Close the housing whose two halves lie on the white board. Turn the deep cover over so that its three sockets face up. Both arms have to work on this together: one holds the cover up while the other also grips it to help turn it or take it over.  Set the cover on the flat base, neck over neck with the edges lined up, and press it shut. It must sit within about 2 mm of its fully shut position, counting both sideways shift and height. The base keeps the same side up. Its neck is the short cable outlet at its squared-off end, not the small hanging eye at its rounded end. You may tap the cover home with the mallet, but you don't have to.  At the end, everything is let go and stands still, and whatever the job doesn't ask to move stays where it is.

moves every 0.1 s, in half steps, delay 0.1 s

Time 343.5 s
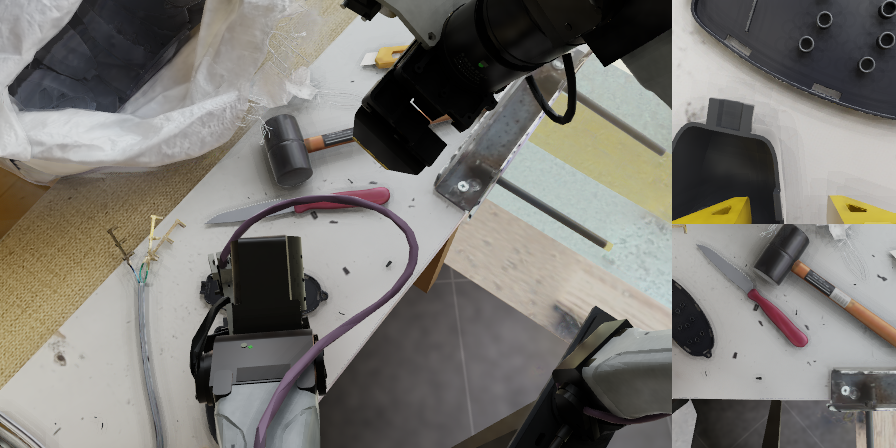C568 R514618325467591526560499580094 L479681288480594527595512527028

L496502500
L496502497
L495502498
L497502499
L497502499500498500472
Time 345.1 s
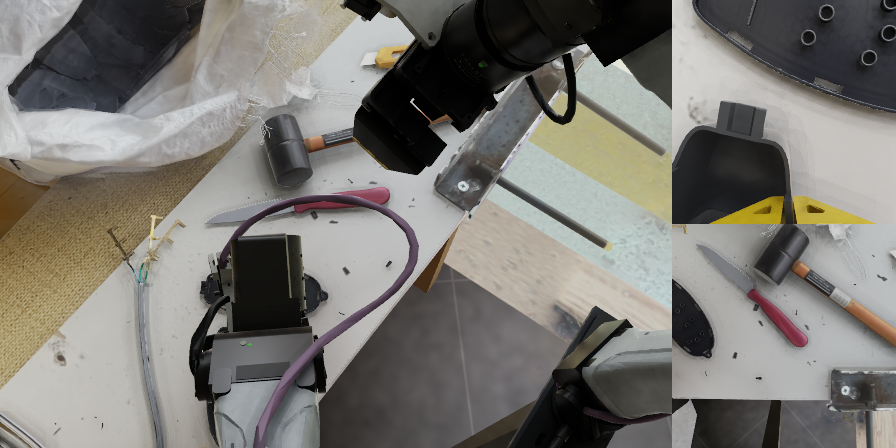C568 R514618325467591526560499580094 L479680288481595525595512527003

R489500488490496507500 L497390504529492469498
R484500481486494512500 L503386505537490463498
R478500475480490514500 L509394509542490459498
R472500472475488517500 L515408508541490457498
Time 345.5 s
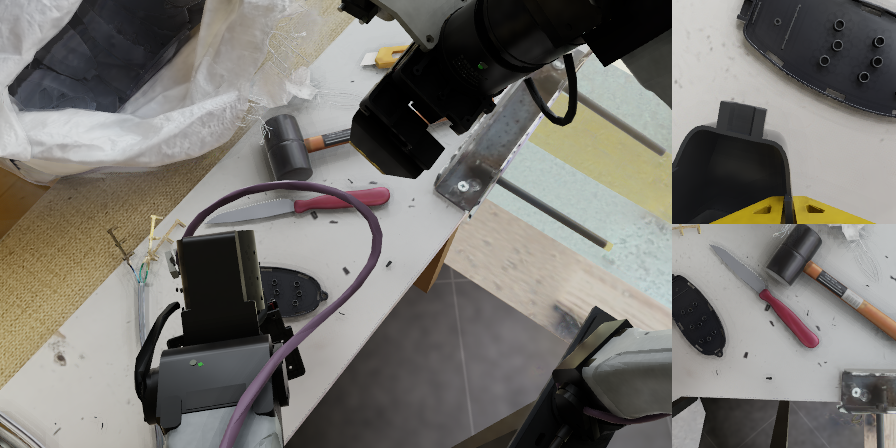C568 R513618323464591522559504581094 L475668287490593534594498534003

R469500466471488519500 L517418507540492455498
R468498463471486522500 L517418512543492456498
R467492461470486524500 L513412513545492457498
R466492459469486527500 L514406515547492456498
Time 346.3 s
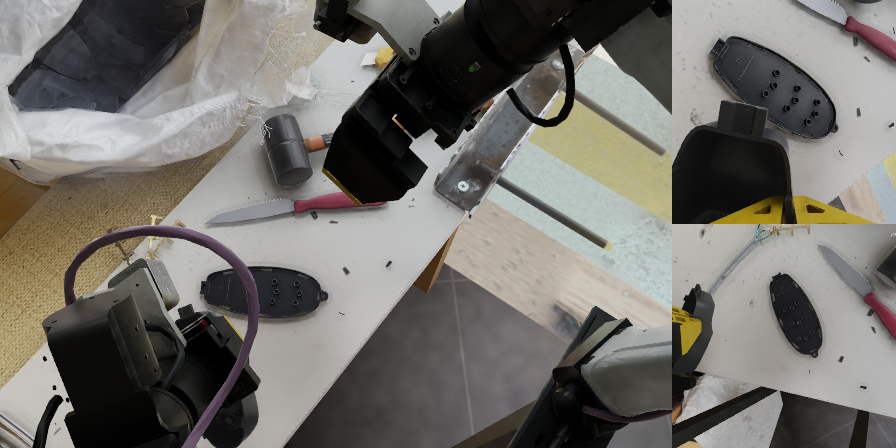C568 R505618313446584494545535582094 L473655286516577561578452540003

R466496455463484525500 L513396516553494458498
R466494455464484527500 L512392514553494460498
R466494455464484527500 L510390515553496460498
R465492457465482529500 L507386514554496461498
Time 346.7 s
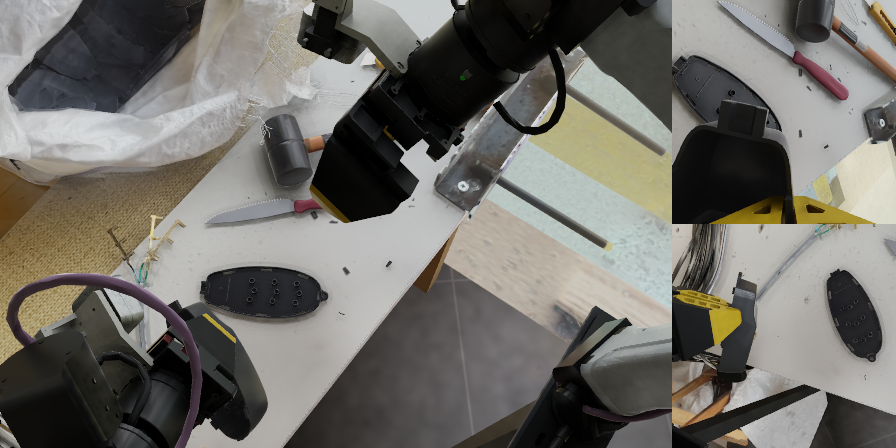C568 R501618307439576478536552577094 L473648286524562575563431537003

R463488458467482528500 L506384512554496461498
R462488461468484530500 L507384510554496461498
R461486459468484530500 L506380508557496462498
R460486457466482531500 L505378506558496464498
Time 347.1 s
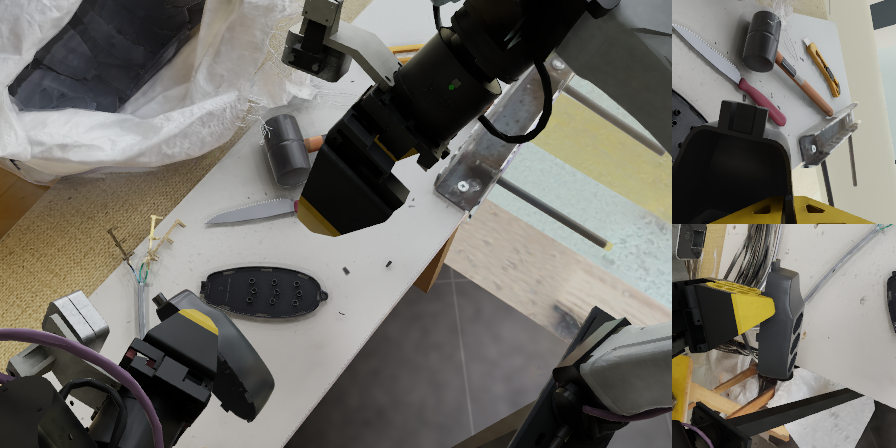C568 R497618302434565463526566570094 L471642287528543586544415528003

R460484460466482531500 L504374504558496464498
R460486460466484531500 L505370502557496467498
R460486462466484531500 L504368498558496468498
R460484462466484531500 L504366494558494468498
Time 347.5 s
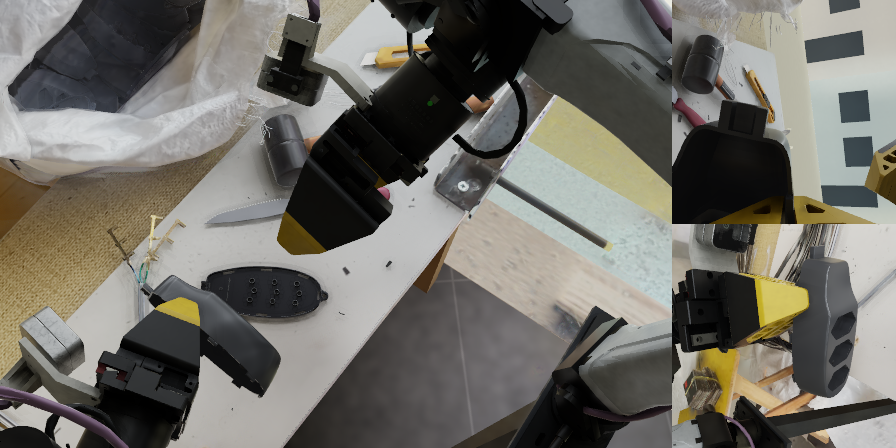C568 R492619297430551450513578561094 L470635288527522594523404516003

R457482464468486530500 L503368492558494468498
R455484464469488527500 L500370491556492469498
R465482475477492521500 L503392492546496479498
R470480481482496518500 L503406492542496481498
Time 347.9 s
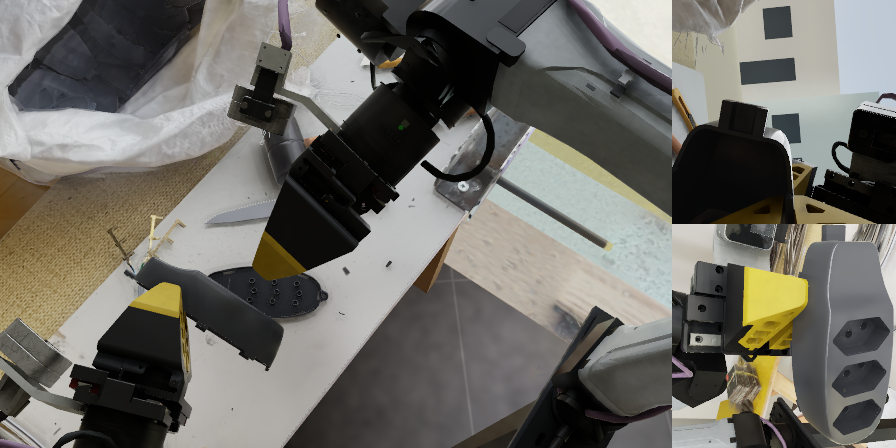C568 R487619291430537439502586551094 L468624288522499597505400497003

R471478483488496515500 L503420492537496481498
R480482483490496512500 L503436492529496487498
R480480483494498510500 L507440492527498491498
R484480486496498509500 L509442491524500495498
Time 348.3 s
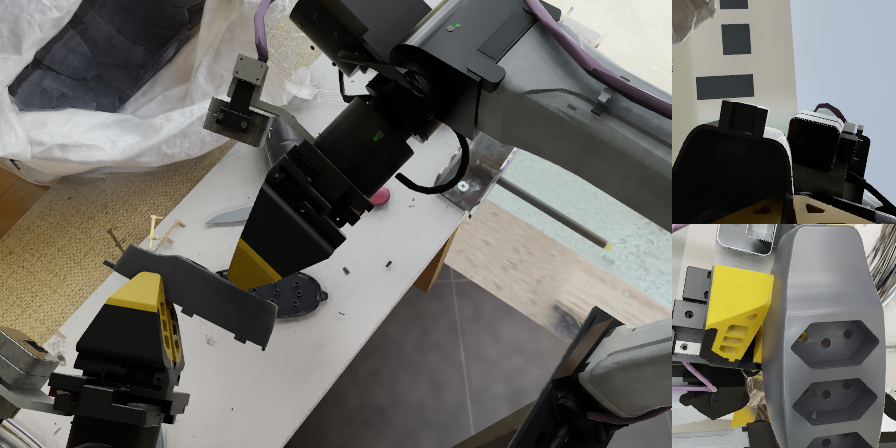C568 R483619289429532437498588547094 L467618288517486597496401486003

R486482485496498509500 L510448493522500495498
R486484485497498508500 L512458492517502498498
R486488485496498506500 L512464494513502500498
R487488487496498506500 L512468494513502503498
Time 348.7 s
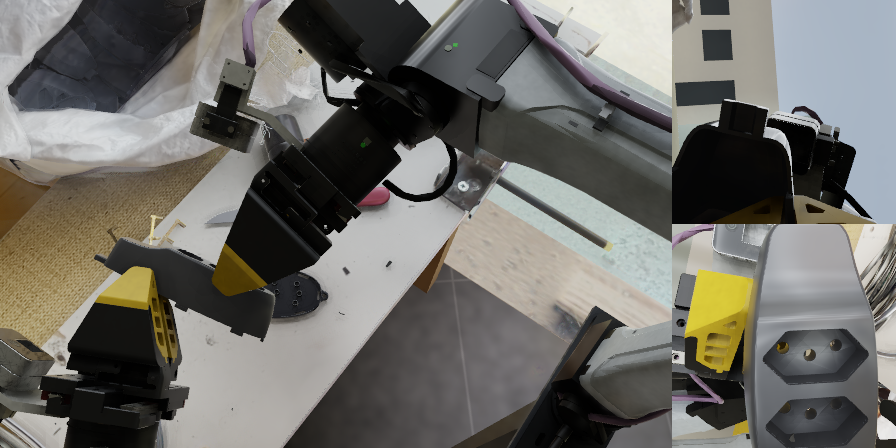C568 R480619288429530437497589545094 L466615288515480597492402481003

R488488490499498507500 L512470494511502504498
R489490492501500506500 L514470493511504504498
R494490492 L514472493511504504498
R497490495 L512472494511504504498
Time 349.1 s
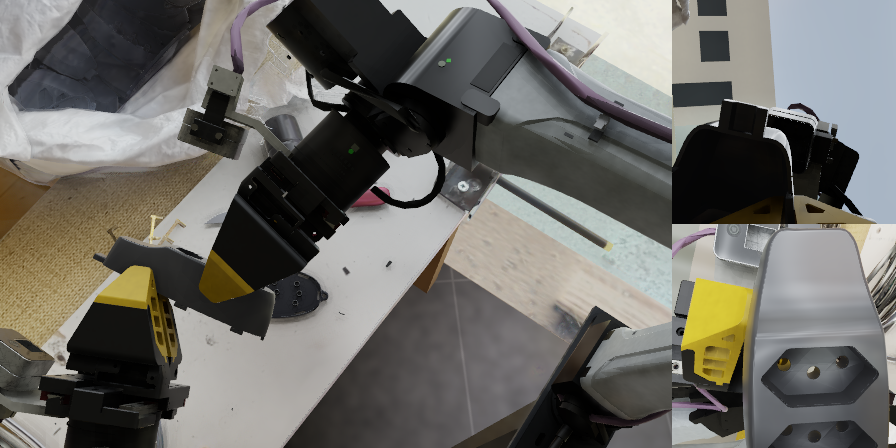C568 R478619287429529436497590544094 L466614288515479597492402480003

R498490496 L511478495509502504498
R499492498 L506484495506502504498
R501494497 L503488496
R500494496 L501492497
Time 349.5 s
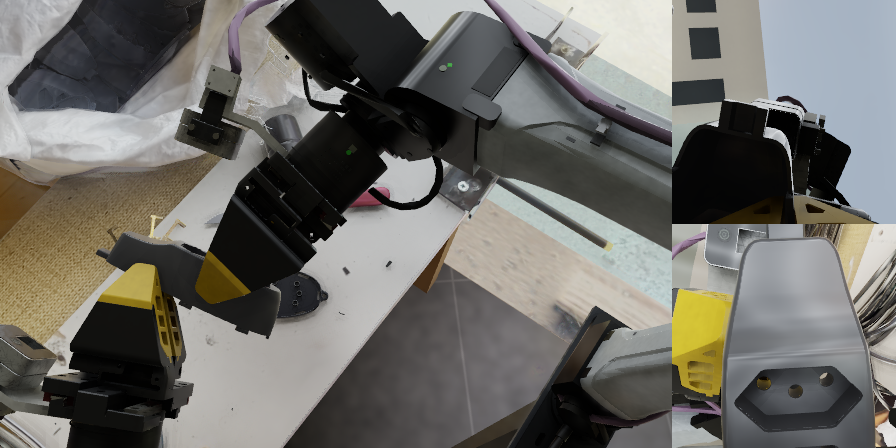C568 R478618286428528436496590544094 L468612288516476596493403476003

R500494496 L501494497
R501496497 L501496497
L501496497
L501496497
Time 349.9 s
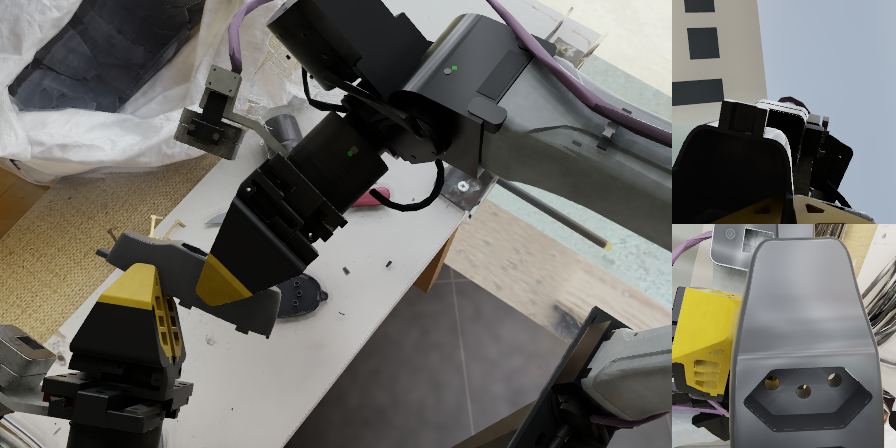C568 R478618286428528437495589545094 L468612288516475596493403476003

L502496499
hold
hold
hold
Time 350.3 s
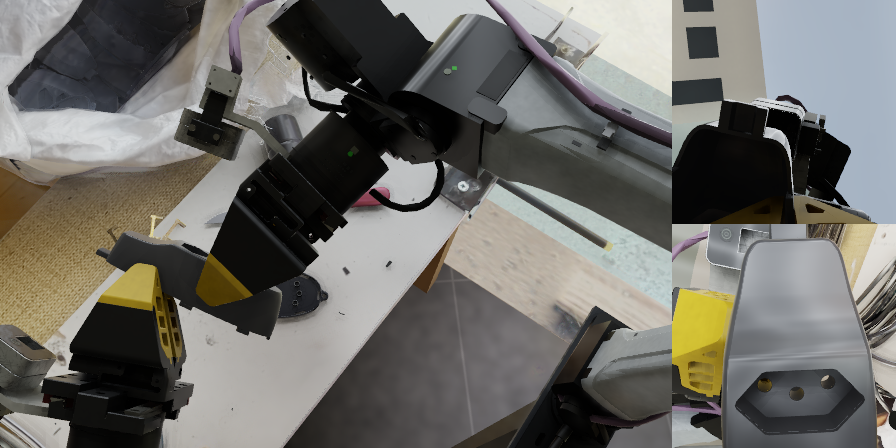C568 R478618286428528436495589545094 L468611287516475595493403476003

R500502500495496503460
R501504502490494507460
R501504502490494507460
R498500501492494506460
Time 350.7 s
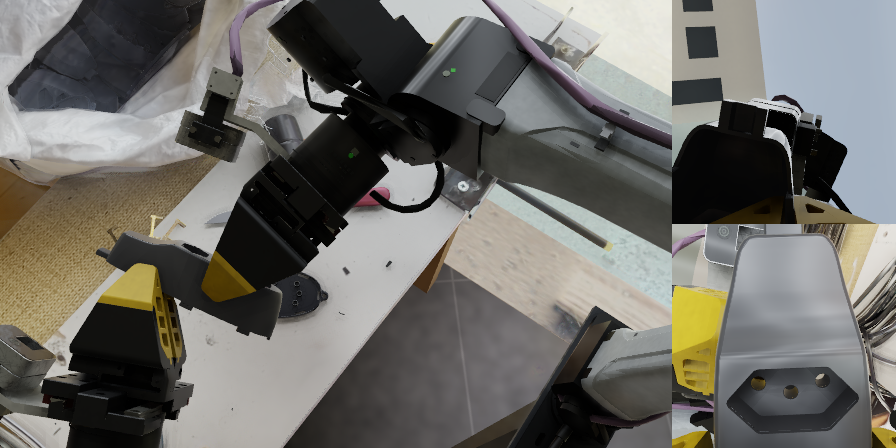C568 R478618286428527436494589544054 L468611287516475595493403476003

R498496501494496505460
R498496501494496505460
R498496501494496505460
R498496501493496504490
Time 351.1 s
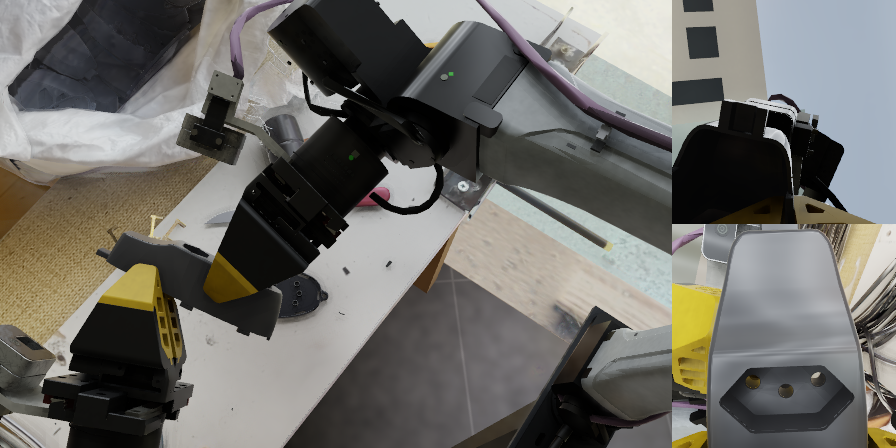C568 R478619286428526435493590544052 L468611287516475595494403475003

R498496501493496504490
R498494501495496503490
R500492500
R502492499
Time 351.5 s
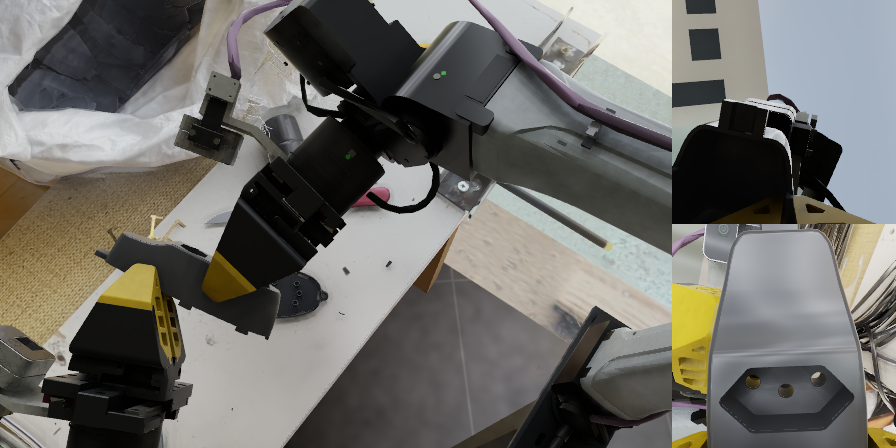C568 R478619286429525434492590542052 L468612287516476596494403476003

R502490499 L502496499
R502490499 L500496500
R502490499 L500496500
R502490499 L502496499
R502492499 L502496499
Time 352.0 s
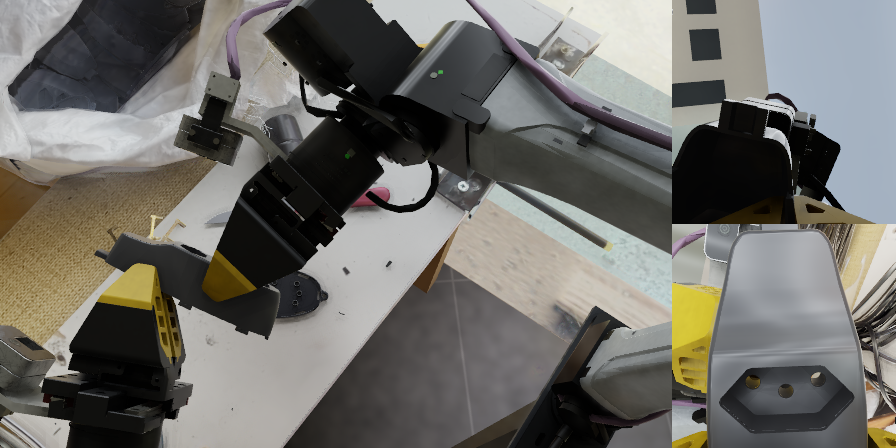C568 R478619286429524434492590542052 L468612287516476596494403476003

R502492499
R500494500
R500494500
R500496500
